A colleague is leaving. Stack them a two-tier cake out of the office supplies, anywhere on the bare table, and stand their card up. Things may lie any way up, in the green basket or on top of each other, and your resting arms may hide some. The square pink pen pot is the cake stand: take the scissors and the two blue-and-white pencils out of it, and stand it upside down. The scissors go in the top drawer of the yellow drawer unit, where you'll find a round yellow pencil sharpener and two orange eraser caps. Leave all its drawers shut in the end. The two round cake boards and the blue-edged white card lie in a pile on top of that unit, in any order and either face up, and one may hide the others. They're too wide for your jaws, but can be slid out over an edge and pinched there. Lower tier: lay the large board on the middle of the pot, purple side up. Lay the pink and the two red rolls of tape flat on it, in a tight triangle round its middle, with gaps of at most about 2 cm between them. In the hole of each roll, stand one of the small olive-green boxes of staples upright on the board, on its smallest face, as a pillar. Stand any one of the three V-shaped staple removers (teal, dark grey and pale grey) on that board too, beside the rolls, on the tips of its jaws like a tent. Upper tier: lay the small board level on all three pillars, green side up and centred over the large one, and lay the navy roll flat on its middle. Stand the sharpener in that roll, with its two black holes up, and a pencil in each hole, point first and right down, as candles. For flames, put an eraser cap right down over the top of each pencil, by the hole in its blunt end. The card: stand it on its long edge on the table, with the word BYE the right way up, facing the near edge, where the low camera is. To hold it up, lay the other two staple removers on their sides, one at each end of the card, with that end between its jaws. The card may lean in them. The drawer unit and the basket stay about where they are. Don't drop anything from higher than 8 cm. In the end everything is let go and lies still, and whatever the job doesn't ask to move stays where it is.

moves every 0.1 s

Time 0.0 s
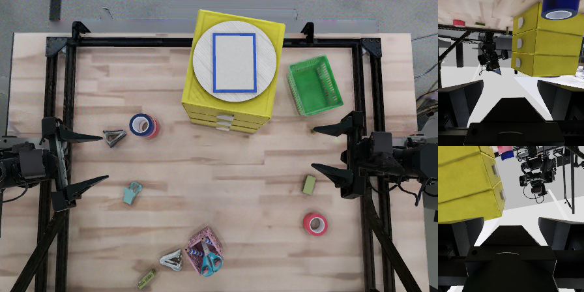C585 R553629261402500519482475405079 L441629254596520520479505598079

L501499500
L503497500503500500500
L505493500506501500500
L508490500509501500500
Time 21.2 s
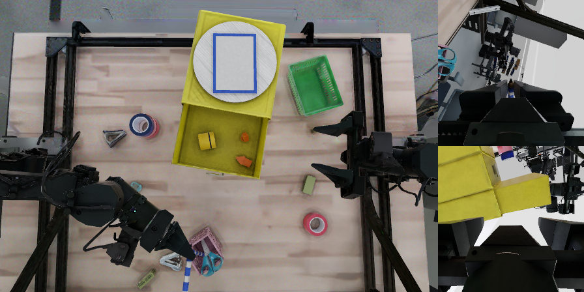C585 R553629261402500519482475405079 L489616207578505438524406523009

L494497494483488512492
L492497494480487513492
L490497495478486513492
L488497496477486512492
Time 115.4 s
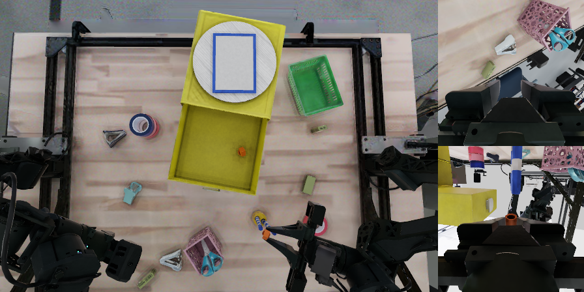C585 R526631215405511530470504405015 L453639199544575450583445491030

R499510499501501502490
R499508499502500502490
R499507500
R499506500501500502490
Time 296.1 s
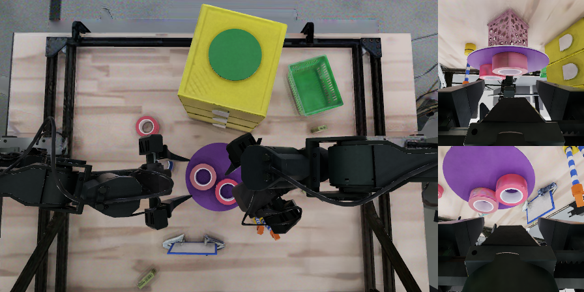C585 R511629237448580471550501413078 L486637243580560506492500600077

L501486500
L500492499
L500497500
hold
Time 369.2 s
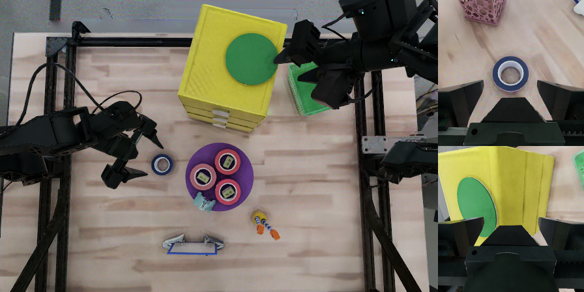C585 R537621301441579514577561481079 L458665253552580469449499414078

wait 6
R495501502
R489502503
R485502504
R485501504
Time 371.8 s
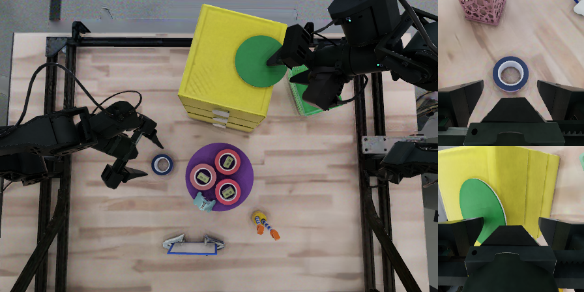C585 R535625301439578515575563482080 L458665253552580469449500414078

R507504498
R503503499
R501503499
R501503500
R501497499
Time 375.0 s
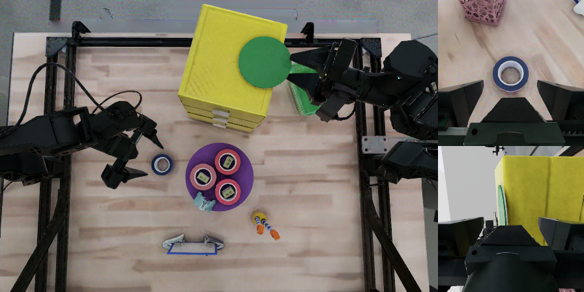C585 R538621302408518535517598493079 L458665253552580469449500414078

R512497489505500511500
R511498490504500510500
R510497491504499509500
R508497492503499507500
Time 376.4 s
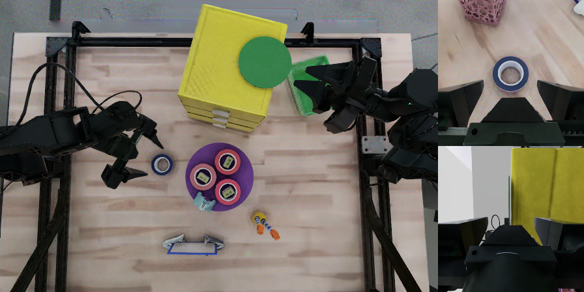C585 R543619297406501534501600500057 L458665253552580469449500414078

R486498506501500501467
R485499506500500501486
R486500506
R485499506
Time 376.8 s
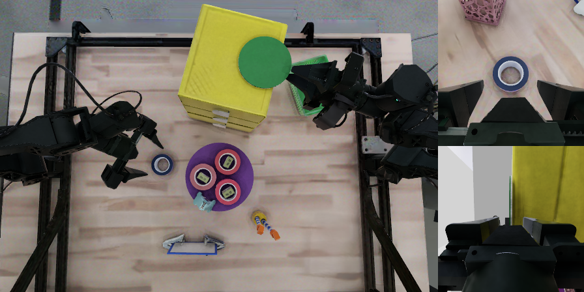C585 R537619299406500534500600500034 L458665253552580469449500414078

R487499506
R488499505
R494500503500500500466
R498499500500500500466
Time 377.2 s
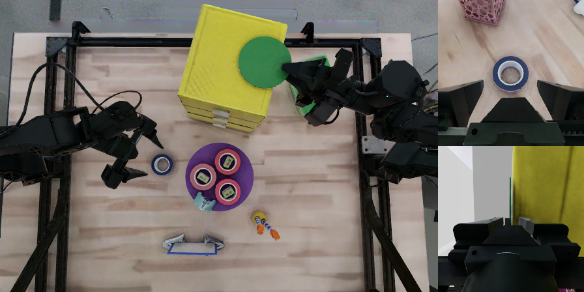C585 R533619301406500534500600500013 L458665253552580469449499414078

R500500500500500500478
hold
hold
hold
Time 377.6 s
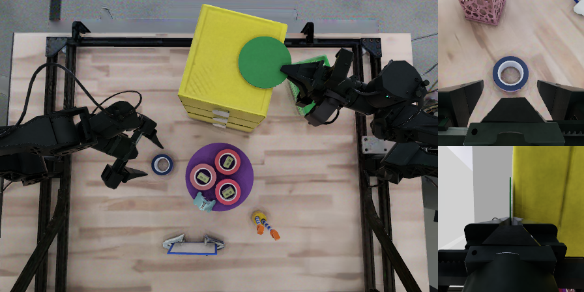C585 R533619301406500534500600500004 L458665253552580469449499414078

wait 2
R500488501
R500475500
R501463499
R501461499
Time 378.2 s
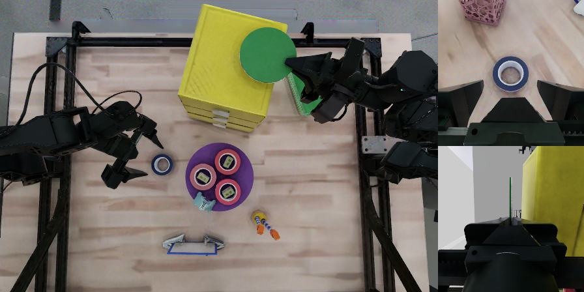C585 R533609301406500534500600500004 L458665253552580469449500414079

R501458499
R501458499
R501464499
R501470499
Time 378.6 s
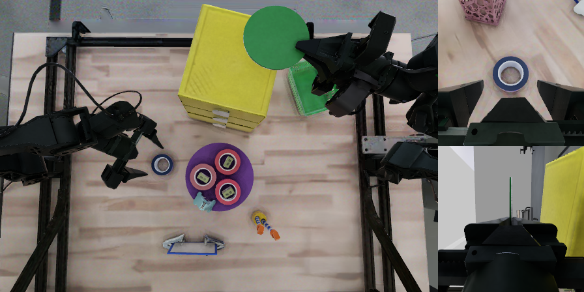C585 R533594301406500534500600500004 L458665253552580469449500414079

R501483500
R500493500
hold
hold
R495505491501497500497
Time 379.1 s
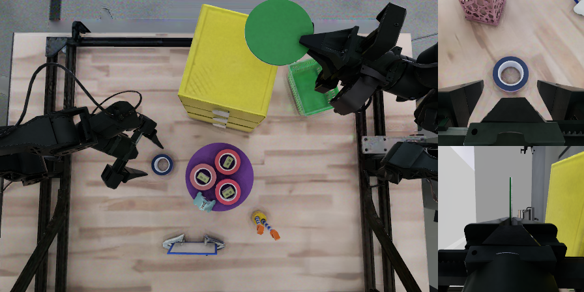C585 R533591300406500534500600500004 L458665253552580469449500414079

R489510481501494500497
R486515474501491500497
R486516471501490501497
R486516471501490501497
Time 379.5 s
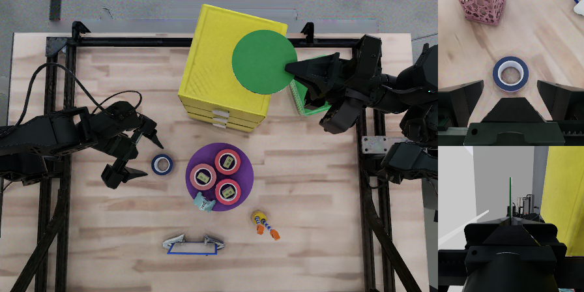C585 R528597290403499522499600501004 L458665253552580469449500414079

R486516469501490501497
R487517469501490500497
R487517470501490500497
R486517471501490500497
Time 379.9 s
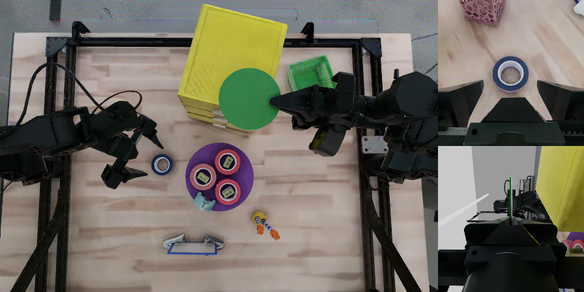C585 R523604277400498508499600502004 L458665253552580469449499414079

R486516470501490500497
R486516470500490500497
R486517470500491500497
R485518470499491500497
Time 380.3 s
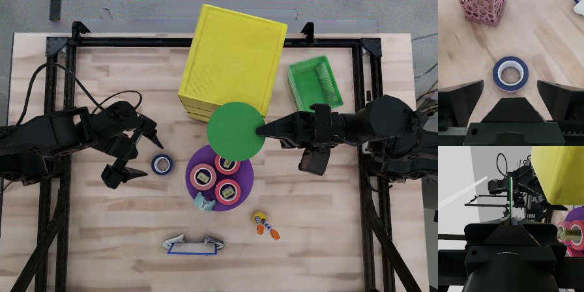C585 R517611265400499495498600503004 L458665253552580469449499414079

R485518471499491499497
R488516472499492499497
R491515476500493499497
R493512480500494500497
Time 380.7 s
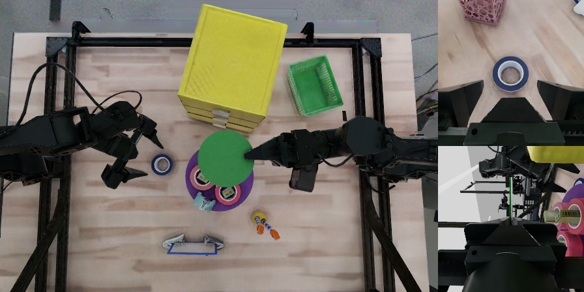C585 R514616255401500485499600502004 L458665253552580469449499414079

R494509484500496500497
R495507486499496499497
R497504493
R498503494
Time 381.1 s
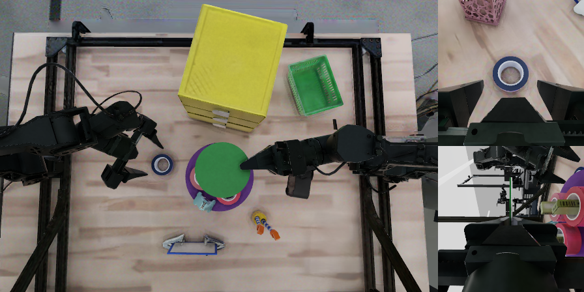C585 R512619250402500480500600501004 L458665253552580469449499414079

R498503494500498500497
R498504493
R499504495
R499502495500499500497
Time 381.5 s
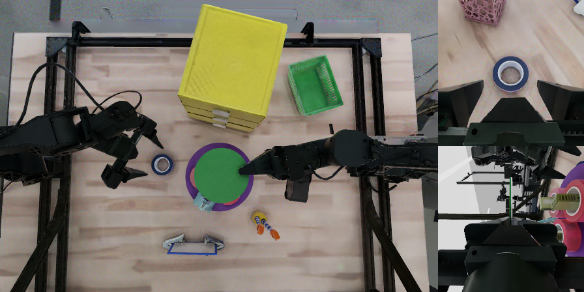C585 R511621247402500478500600501004 L458665253552580469449499414079

R499502496
R499502496500499500497
R499502495
R499502497500499500497
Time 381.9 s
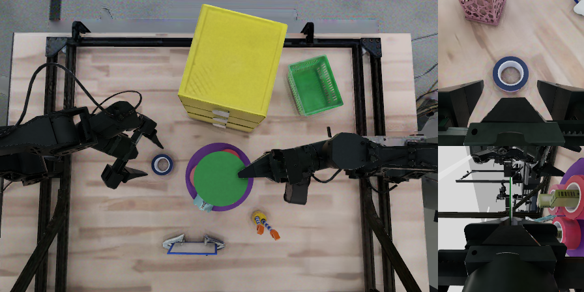C585 R511622246403501477500600501004 L458665253552580469449499414079

hold
hold
hold
hold
R500508500500499500497
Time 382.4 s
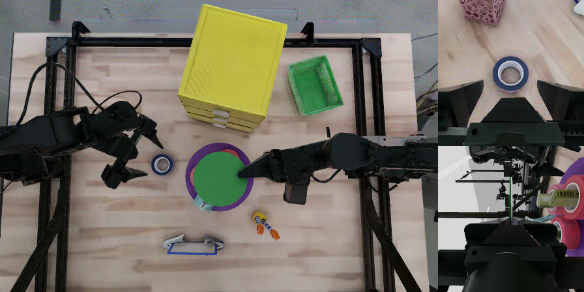C585 R511622246403501477500600501004 L458665253552580469449499414079

R499517500499498500497
R499522500
R499520500
R500519500
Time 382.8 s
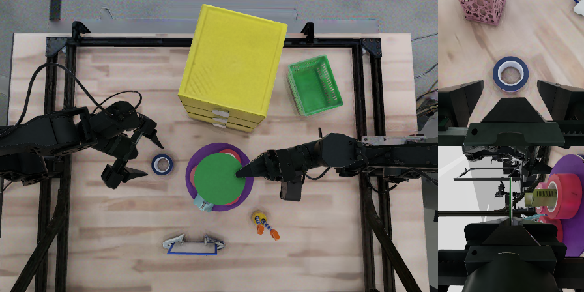C585 R511630246403501475501600500004 L458665253552580469449500414079

R500517500
R500513500
R500510500
R501507500
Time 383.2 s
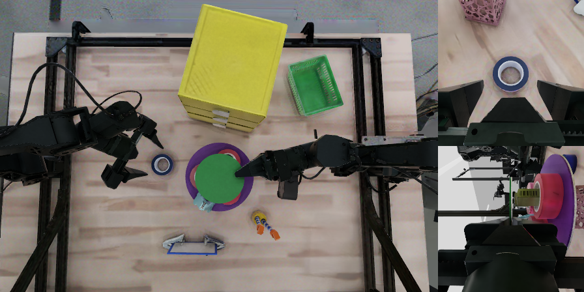C585 R511635246403500475500600500004 L458665253552580469449500414079

R501506500
R500503500500500500514
R500501500500500500513
R500501500500500500510
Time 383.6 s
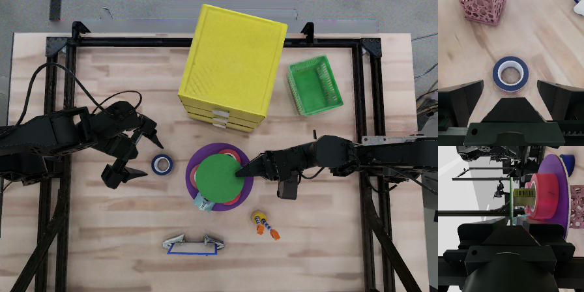C585 R511636246403500475500600500015 L458665253552580469449499414079

hold
hold
hold
R506500502
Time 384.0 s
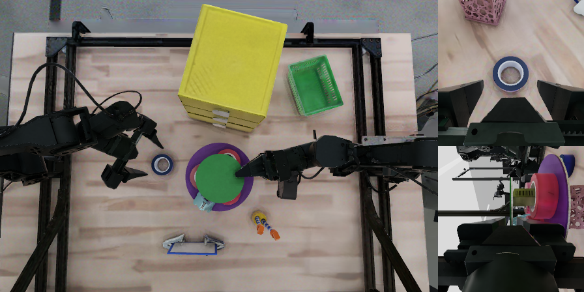C585 R511636246403500475500600500015 L458665253552580469449499414079

R512501503
R517501505
R517500504
R511501502
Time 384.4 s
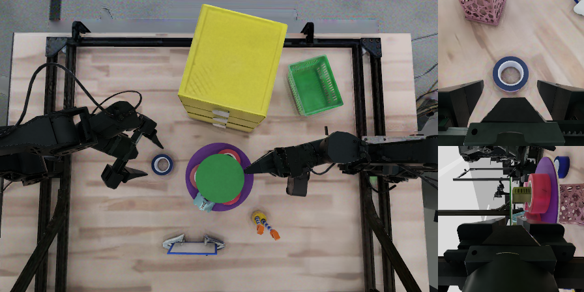C585 R517636247403500475500600500015 L458665253552580469449500414079

R509501502
R509501503
R509501503
R507500502
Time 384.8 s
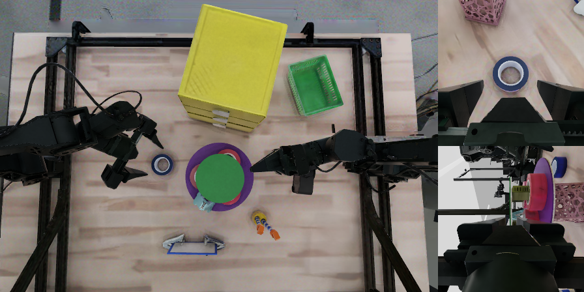C585 R520636248403500475500600500015 L458665253552580469449500414079

R506500501500500500539
R506500501500500500539
R505500501500500500526
R505500501500500500507
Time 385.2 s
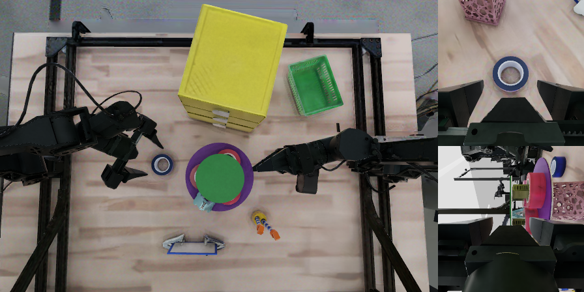C585 R522636249403500475500600500053 L458665253552580469449499414079

R505500501
R504501501
hold
hold
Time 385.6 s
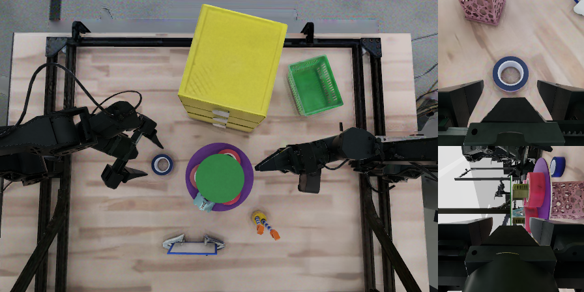C585 R523636249403500475500600500053 L458665253552580469449499414079

hold
hold
L503505498
L506509496
L505509496
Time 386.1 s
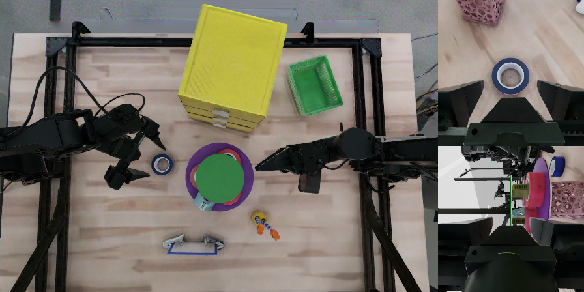C585 R523636249403500475500600500053 L460667252552580469449500414079

L505508497
L506510496
L506509496
L506510496
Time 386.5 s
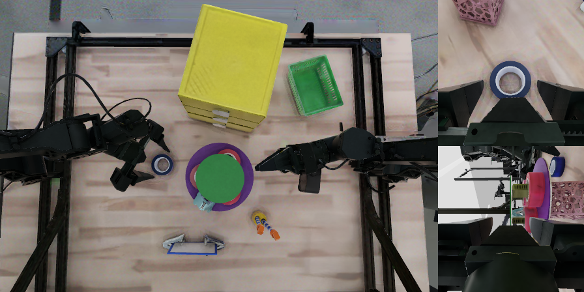C585 R523636249403500475500600500053 L462670251552580469449500414079

L507510496
L504507497500499500467
L501503499500499500467
L499501500500500500477
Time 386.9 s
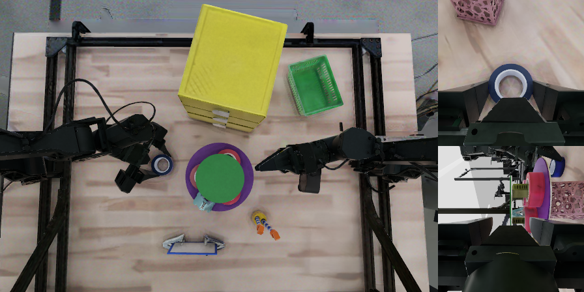C585 R523636249403500475500600500053 L464673250552580470450500414058

L499501500500500501488
L499500500500500501488
L500500500500500500488
hold
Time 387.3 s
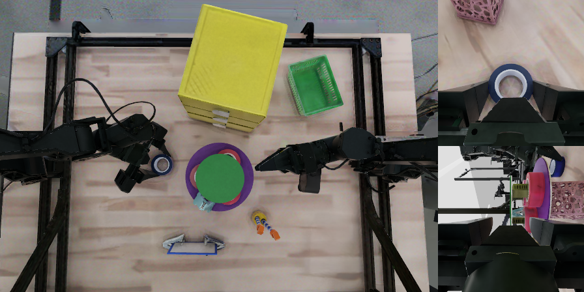C585 R523636249403500475500600500053 L463673250552580469450500414058

hold
L499495500
L499489500
L500485500
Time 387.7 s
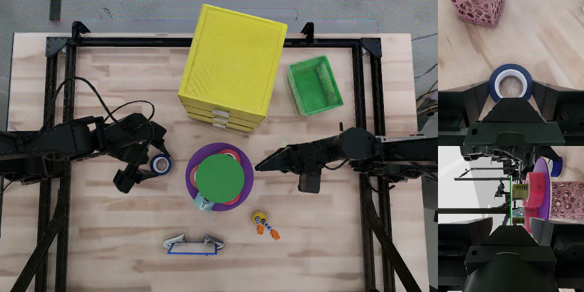C585 R523636249403500475500600500053 L463670250552580469450500414058

L500484500
L500488500
L500488500
L500487500
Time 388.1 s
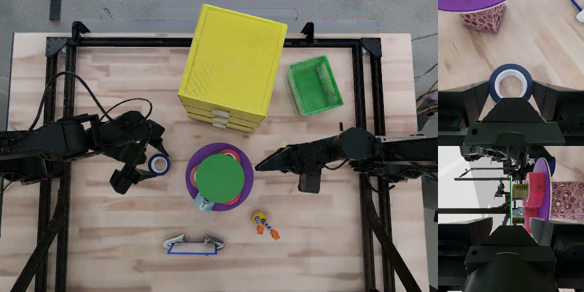C585 R523636249403500475500600500053 L463665250552580469450500414058

L500485500
L500484500
L500484500
L500486500
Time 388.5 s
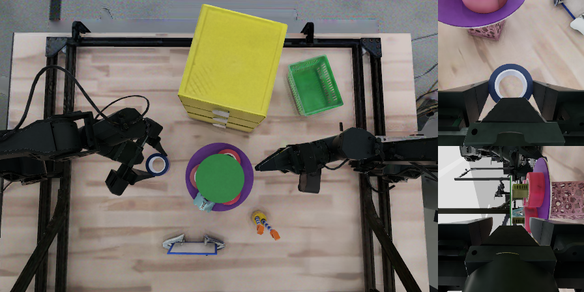C585 R523636249403500475500600500053 L463659250552580469450500414058

L500486500
L500486500
L500485500
L500485500
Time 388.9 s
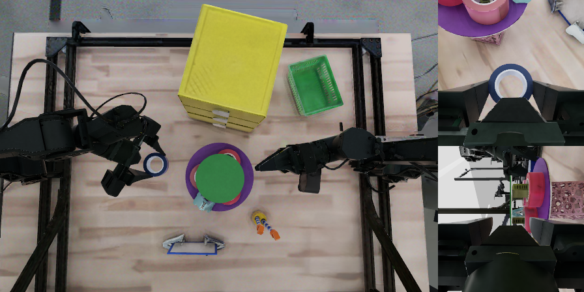C585 R523636249403500475500600500053 L463654250552580469450500414058

L500484500
L500485500
L499486500
L499486500
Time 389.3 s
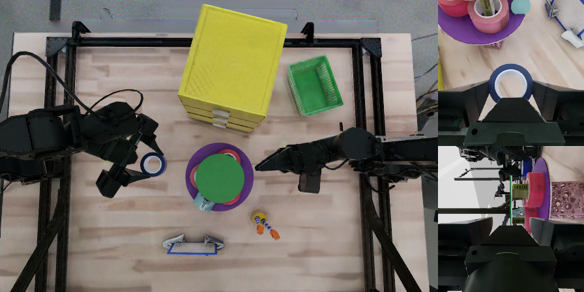C585 R523636249403500475500600500053 L463648250552580469450500414058

L500484500
L500484499
L500484500
L500487500
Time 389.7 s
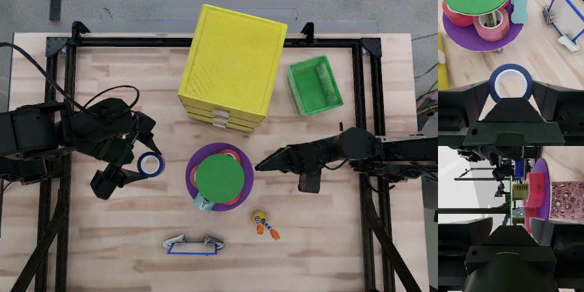C585 R523636249403500475500600500053 L463643250552580469450500414058

L500486500
L500486500
L500484500
L500484499
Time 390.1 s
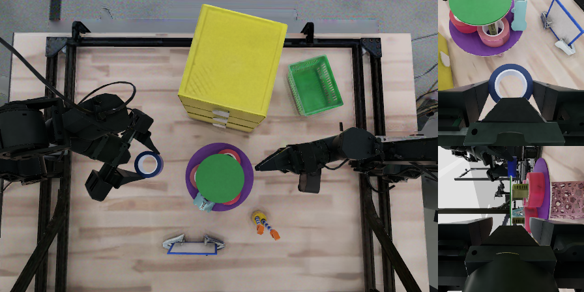C585 R523636249403500475500600500053 L464637250552580469450500414058

L499484500
L499487500
L500487500
L500485500
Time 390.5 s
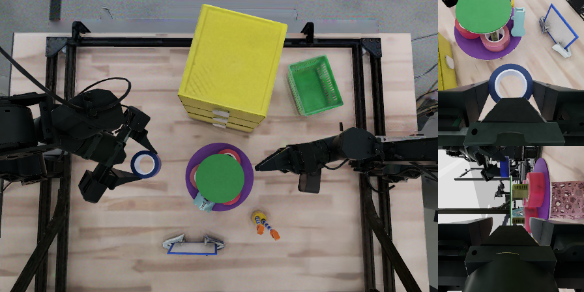C585 R523636249403500475500600500053 L464631250552580469450500414058

L500484500
L500486500
L500492499
L500498500
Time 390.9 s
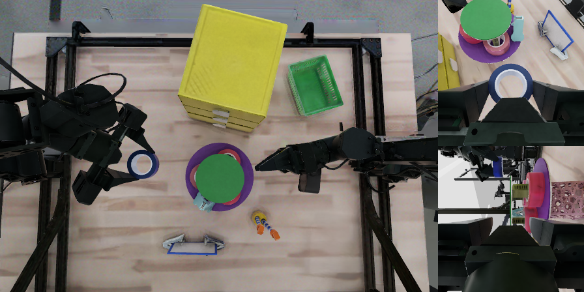C585 R523636249403500475500600500053 L464627250552580469450500414058

hold
hold
L505499500500499501490
L519497501500497501490
L538496500501493501490
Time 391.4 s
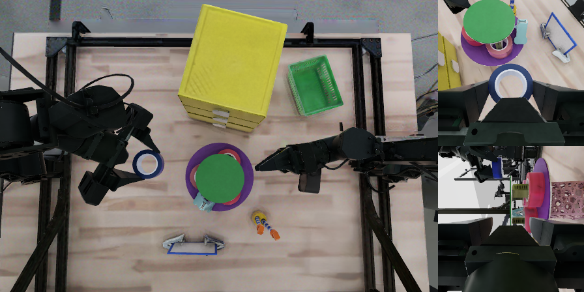C585 R523636249403500475500600500053 L469626250552580471452499412058

L554496496501490501490
L563498491500488500490
L565501486499488499490
L560504483499488498490
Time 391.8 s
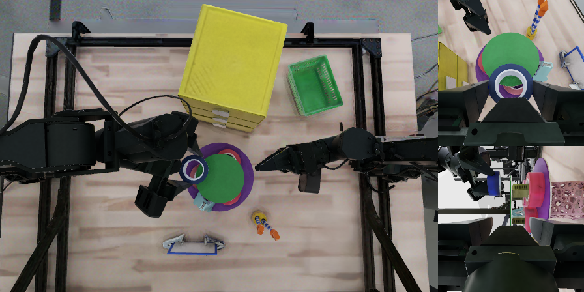C585 R523636249403500475500600500053 L493627247556581480466500406058

L549504483499490498490
L531503489499494499490
L512502495
L503500499
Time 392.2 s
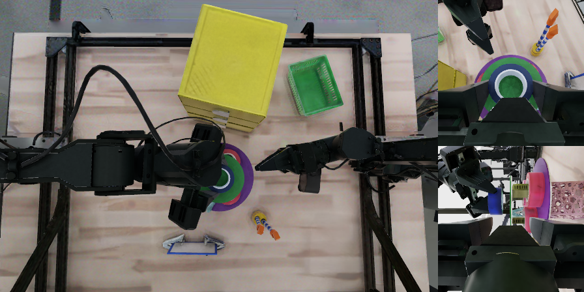C585 R523636249403500475500600500053 L504629243558580484473500404058

hold
hold
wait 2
L500503498
L500506498
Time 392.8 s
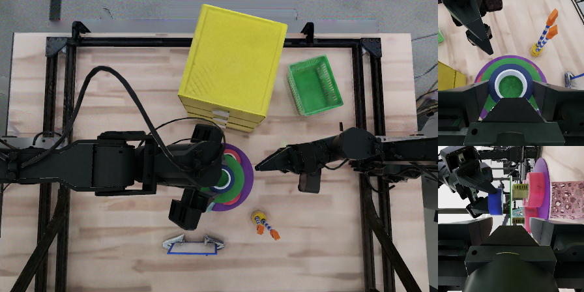C585 R523636249403500475500600500053 L504629243558580484473500404058

L500509498
L500511500
L500509500
L501506500
